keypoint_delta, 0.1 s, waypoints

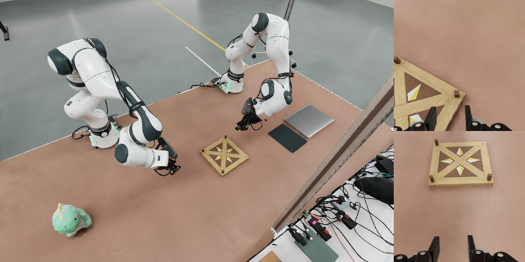R -98 914 589, 49 79 37, 60 1 -80, 38. L 254 944 884, -54 81 22, 39 1 92, 38. Camera 1104, 0 75 67, 100 -1 0

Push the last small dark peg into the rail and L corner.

done
